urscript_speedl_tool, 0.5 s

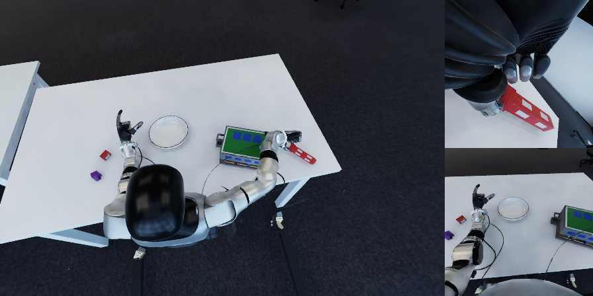R 296 796 467, 40 85 -35, -61 -4 -79, 25, tips -11 -78 133, -12 -116 131, 0 -81 80, 14 -82 76, 29 -85 72. L -387 713 560, 54 -24 81, -84 -9 54, 88, tips -18 37 135, -21 148 127, 0 80 79, 14 84 74, 31 84 74. Camera 831, 0 87 50, 100 0 0

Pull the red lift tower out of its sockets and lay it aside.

speedl(in_tool([0.003, -0.006, 0.012, 0.01, 0.04, 0.02]), a=5) # right
rq_move(255) # right
set_thumb([0.000, 0.000, 0.000]) # right
set_index([0.000, 0.000, 0.000]) # right
set_middle([0.000, 0.000, 0.000]) # right
set_ring([0.000, 0.000, 0.000]) # right
set_little([0.000, 0.000, 0.000]) # right
speedl(in_tool([0.000, 0.000, 0.000, 0.00, 0.00, 0.00]), a=5) # left
rq_move(0) # left
set_thumb([0.000, 0.000, 0.000]) # left
set_index([0.000, 0.000, 0.000]) # left
set_middle([0.000, 0.000, 0.000]) # left
set_ring([0.000, 0.000, 0.000]) # left
set_little([0.000, 0.000, 0.000]) # left
